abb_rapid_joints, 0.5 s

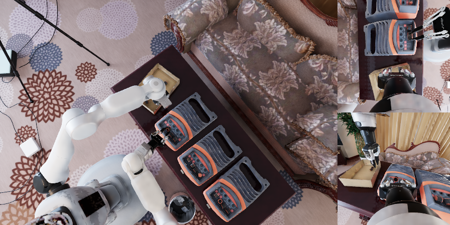R joints 24 75 -60 103 113 -14 75, 594 120 123, 84 22 -50, 30 -95 9, 23. L joints 118 75 -48 -53 -70 6 70, 656 266 126, 10 -3 -99, -99 -5 -10, 31. Camera 500 -24 1447, 11 16 -98, 84 -55 0
T_ROB_R: MoveAbsJ [23.7,74.6,-59.7,103.4,113.4,-14.4,74.8], vmax, fine, tool0;
T_ROB_R: g_MoveTo 22.7;
T_ROB_L: MoveAbsJ [118.0,75.0,-47.7,-52.8,-69.8,6.2,70.0], vmax, fine, tool0;
T_ROB_L: g_MoveTo 31.1;

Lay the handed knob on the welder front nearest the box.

T_ROB_R: MoveAbsJ [23.8,76.9,-59.5,97.2,122.0,-11.3,74.6], vmax, fine, tool0;
T_ROB_R: g_MoveTo 6.0;
T_ROB_L: MoveAbsJ [132.5,81.9,-43.8,-33.9,-50.5,-11.4,73.6], vmax, fine, tool0;
T_ROB_L: g_MoveTo 32.4;
